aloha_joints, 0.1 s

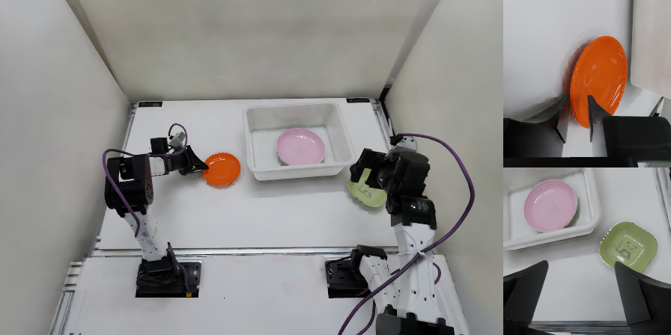R joints -10 42 50 -39 -9 7, 248 -315 246, 86 1 -50, -9 -98 -18, 87. L joints 7 112 54 4 44 -19, 398 224 27, 51 -64 -57, -5 -68 73, 21. Camera -178 31 967, 52 0 -85, -1 -100 -1
[0.116, 1.953, 0.942, 0.074, 0.766, -0.333, 0.24, -0.175, 0.728, 0.867, -0.680, -0.161, 0.122, 1.00]

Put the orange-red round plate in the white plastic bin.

[0.111, 1.959, 0.948, 0.081, 0.737, -0.358, 0.23, -0.175, 0.728, 0.867, -0.680, -0.161, 0.122, 1.00]
